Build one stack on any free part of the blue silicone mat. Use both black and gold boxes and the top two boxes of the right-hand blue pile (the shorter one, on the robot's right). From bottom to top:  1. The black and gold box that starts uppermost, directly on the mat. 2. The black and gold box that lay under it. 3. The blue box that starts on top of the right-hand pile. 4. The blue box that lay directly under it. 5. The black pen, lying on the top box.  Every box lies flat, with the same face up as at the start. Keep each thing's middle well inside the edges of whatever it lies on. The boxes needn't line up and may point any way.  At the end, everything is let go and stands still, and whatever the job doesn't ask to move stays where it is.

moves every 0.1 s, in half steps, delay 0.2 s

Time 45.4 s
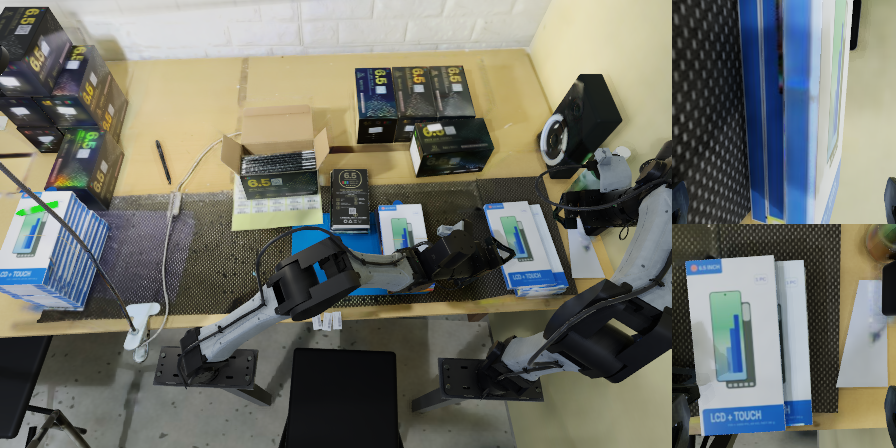C563 R624677344496592540600502505098 L600717335591536521536407503097

L532508504
L530518501498502508500
L528528499495502512500
L522534497495502514500
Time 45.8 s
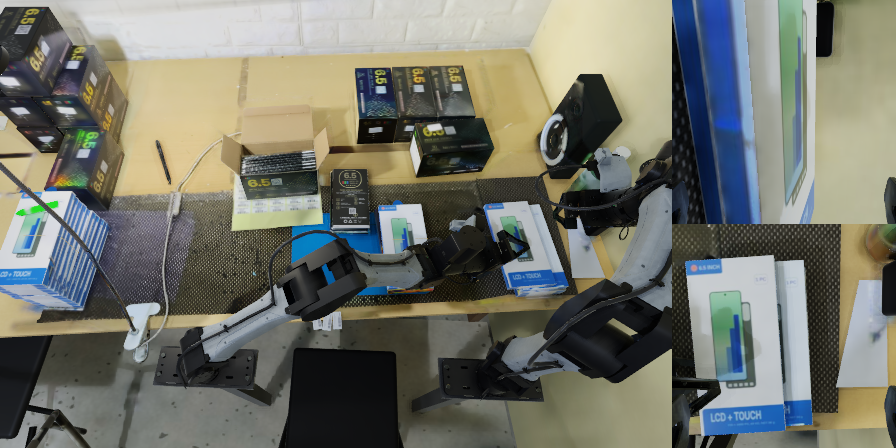C563 R624677344496592540600502505098 L607713338593530521531405501097

L514538497495502514500
L504518496495500514500
L496494496495500514500
L494492496495500512500
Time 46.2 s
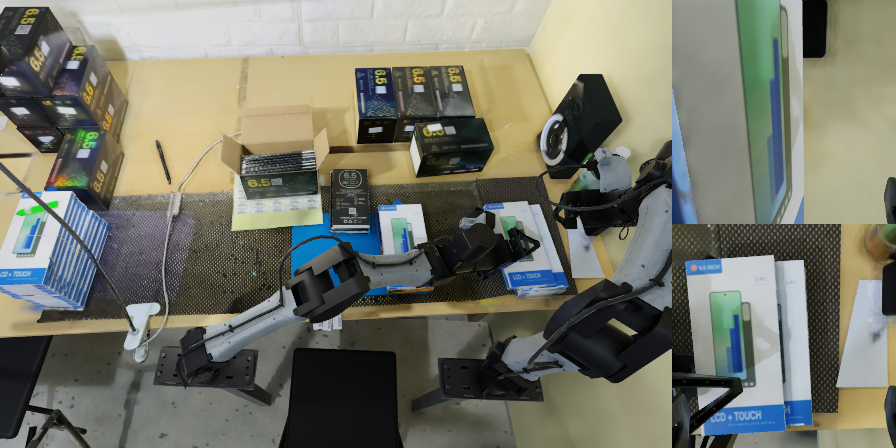C563 R624677344496592540600502505098 L611713338593531521532405502097

L494494496498500510500
L494492496498500506500
L494490496
L494490496
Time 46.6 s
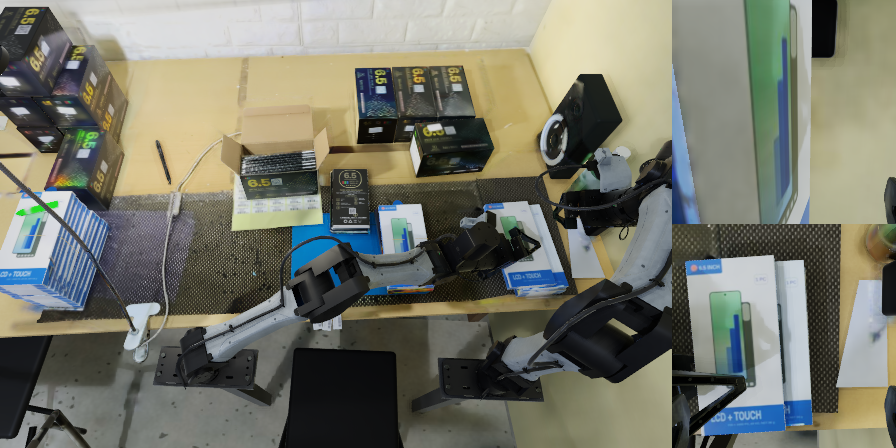C563 R624677344496592540600502505098 L610714338592534520535406503097

L494490496
L496488496
L496486496
L498482498
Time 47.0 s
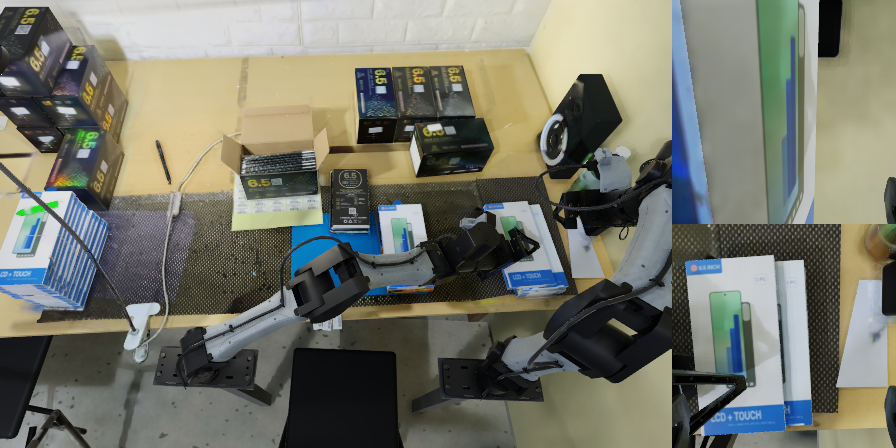C563 R624677344496592540600502505098 L610715338591536520536407503097

L498480500
L498478500
L500480500
L500490500
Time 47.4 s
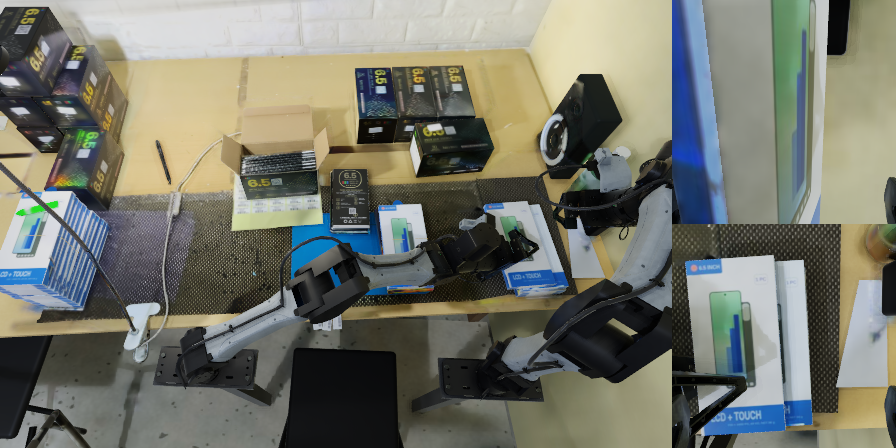C563 R624677344496592540600502505098 L610714337591537520537407504097

hold
L498510500
L498510500
L500510500
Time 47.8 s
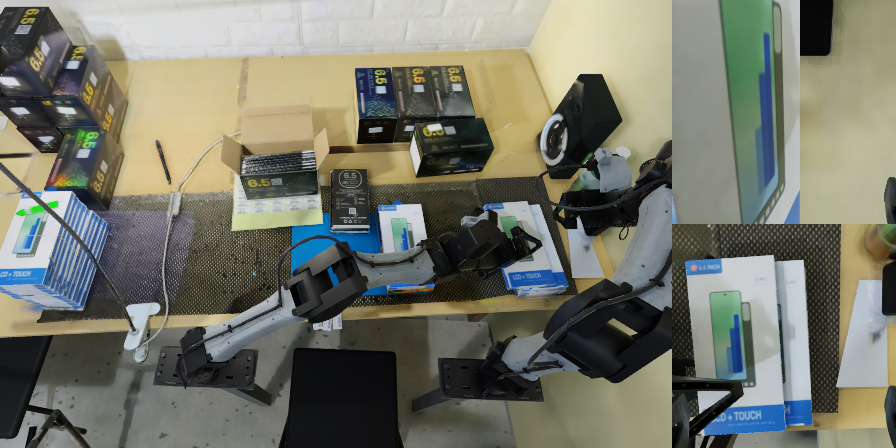C563 R624677344496592540600502505098 L610712337591536520536407503097

L500504500
hold
hold
L500502500500500500460
L498500500500500500460
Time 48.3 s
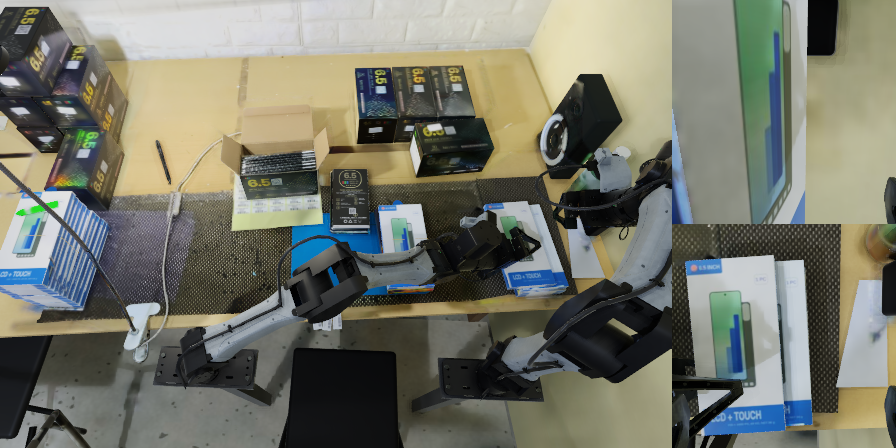C563 R624677344496592540600502505098 L610712337591536520536407503097

L498498500500500500460
L496492500500500500460
L496482500500500498460
L496476498502500498470
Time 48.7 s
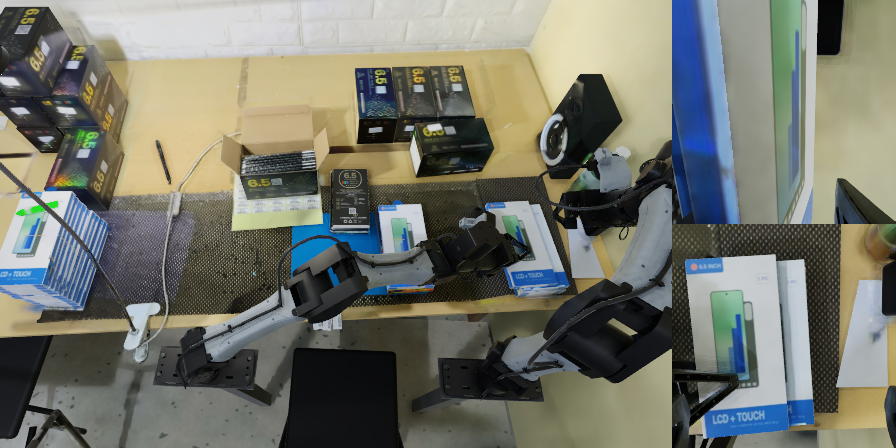C563 R624677344496592540600502505098 L609713337591537520537407504024

L492486498502502502483
L490506498500502506490
L494494498502502502490
L494492498502502502491
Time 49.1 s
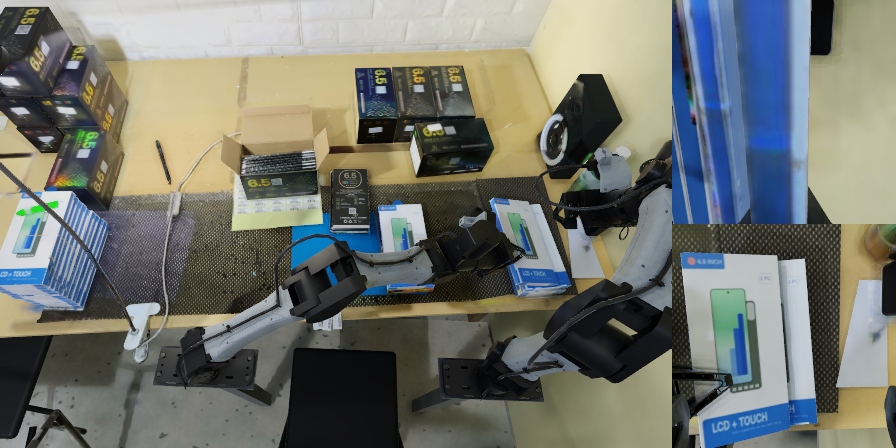C563 R624677344496592540600502505098 L609711337591536520536407504010

L494482498
L494474500
L488446499
L484420499
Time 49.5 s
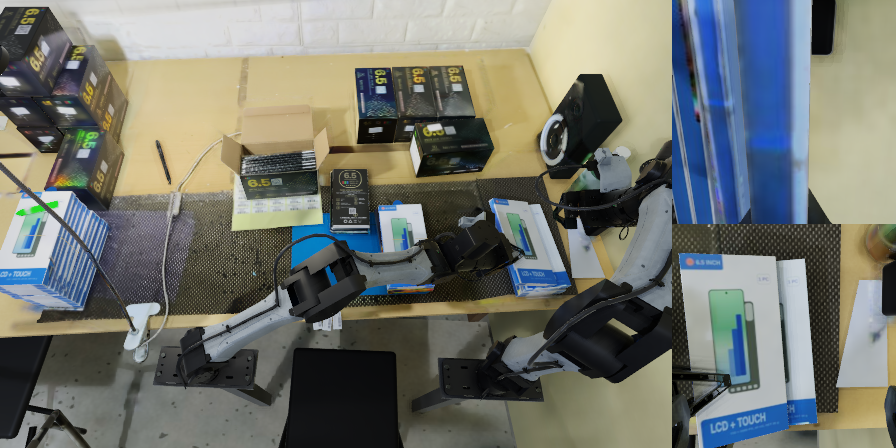C563 R624677344496592540600502505098 L608711337591537520537407504010

L470396501
L462376502
L436390505504502496491
L418410506504504498491
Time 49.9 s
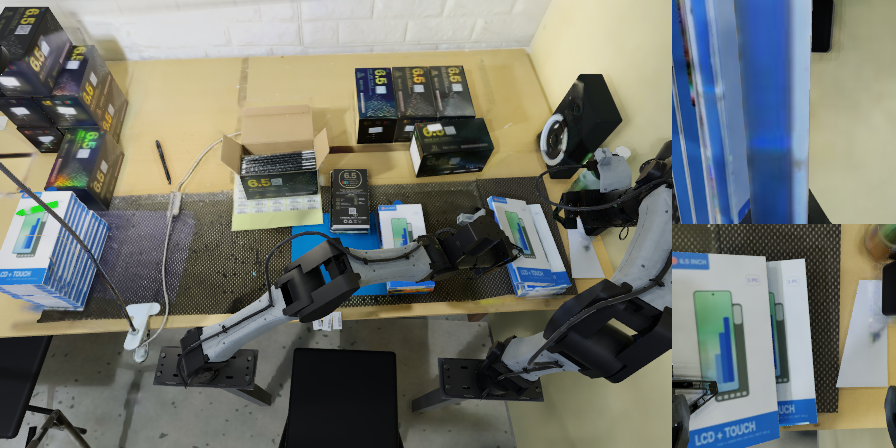C563 R624677344496592540600502505098 L604704335589540520540409505010

L385446512504504504491
L369466522504506504491
L359474519506508504491
L363464515508512498491
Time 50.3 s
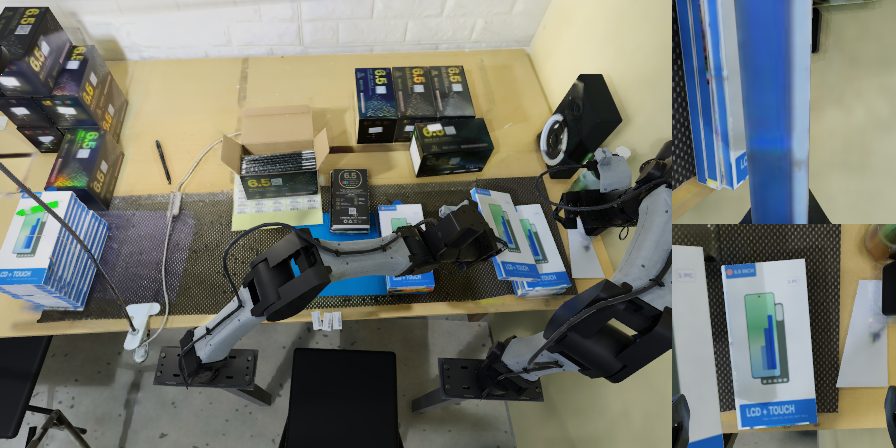C563 R624677344496592540600502505098 L586698335586547521546412509010

L373452510510514495491
L380448506510516493491
L396452505510516493491
L406464503510516495491
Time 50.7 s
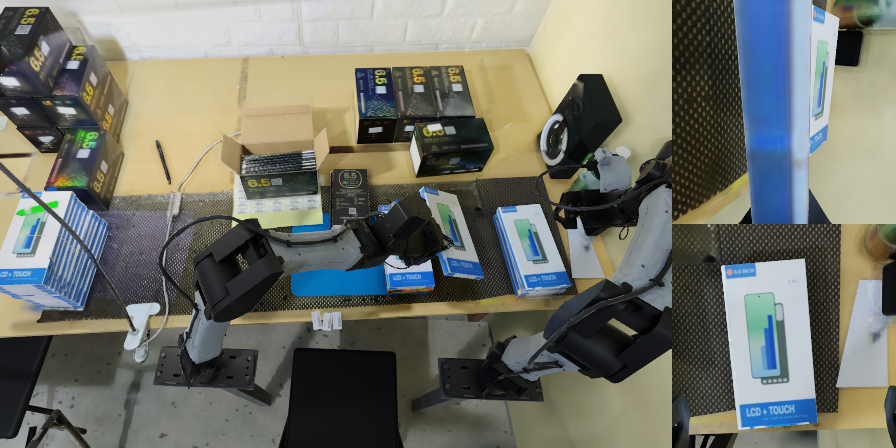C563 R624677344496592540600502505098 L560698338582554520553416511010

L430492499508516494491
L448518495506516496491
L476536493506516496491
L496538496508514492491
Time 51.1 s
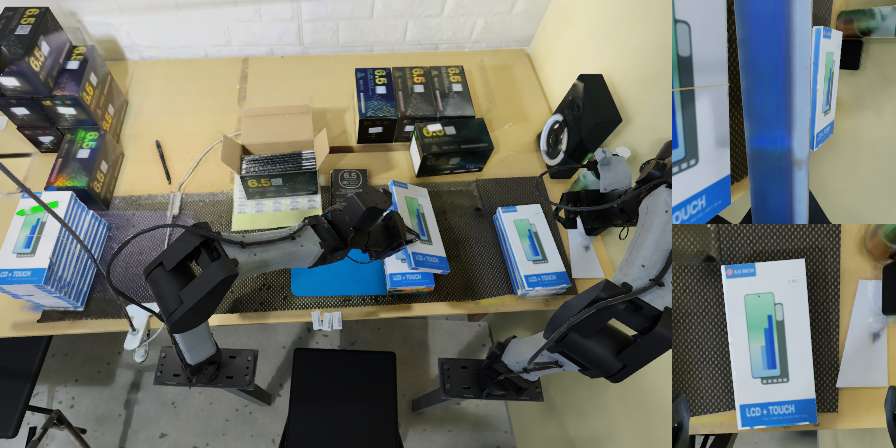C563 R624677344496592540600502505098 L544698339581555520554417510010

L512526501511514487491
L518530505509512486491
L518532507506510490491
L514530507506510492491
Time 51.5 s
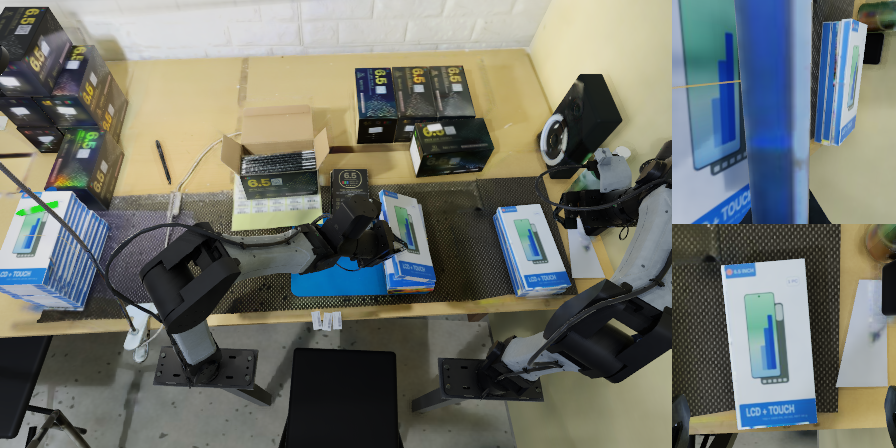C563 R624677344496592540600502505098 L542706338581555519554417508010

L512512507506510492491
L512504505504510492491
L510502504504510494491
L510504504504510494491
